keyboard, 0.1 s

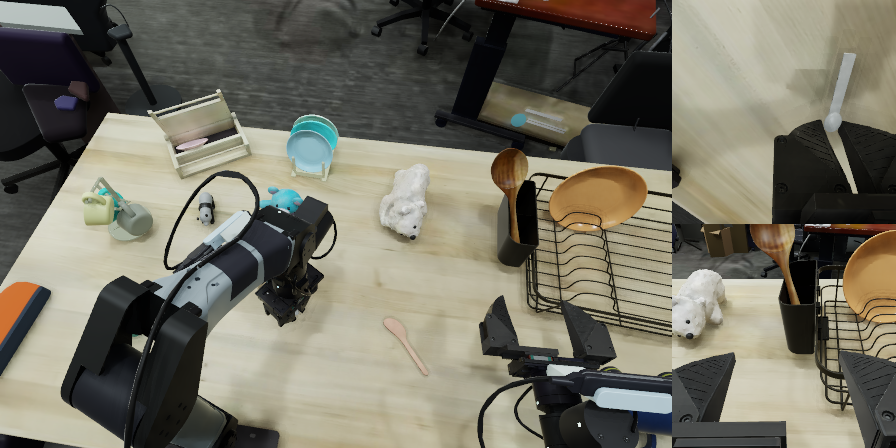R 318 600 209, 8 10 99, 100 0 -8, 93. L -82 720 244, -5 100 -6, 64 7 76, 14. Camera 758, 0 86 51, 100 0 0

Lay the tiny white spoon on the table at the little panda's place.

L> a19 r2 w14 k1 e7 l1 x3
